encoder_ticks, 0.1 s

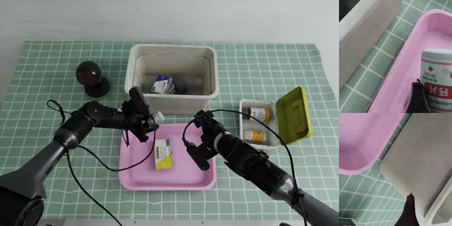R joints 41 76 -54 -31 32 -70, 312 -102 207, 68 25 -69, 48 56 68, 57. L joints -19 92 -65 -49 44 70, 336 55 165, 26 -65 -72, -88 -46 10, 35. Camera 5 -3 862, 46 0 -89, 0 -100 0
2518,2910,1436,1696,2410,1257,57,1826,3098,1311,1487,2554,2849,35

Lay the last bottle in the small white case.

2584,2902,1449,1632,2383,1250,57,1839,3161,1274,1388,2657,2920,30
